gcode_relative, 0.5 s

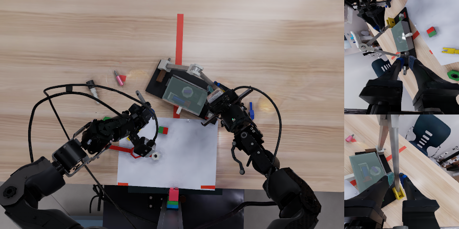R 387 -88 103, 75 45 -48, 61 -74 27, 12. L 298 82 150, 36 -56 -75, -52 54 -66, 10. Camera 222 20 1209, 7 0 -100, 4 -100 0

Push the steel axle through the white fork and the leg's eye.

T1 G91 G1 X0.0 Y0.0 Z0.0 A0.0 B0.0 C0.0 S0.0
T2 G91 G1 X0.9 Y-19.0 Z26.1 A2.4 B-4.4 C-19.4 S0.0
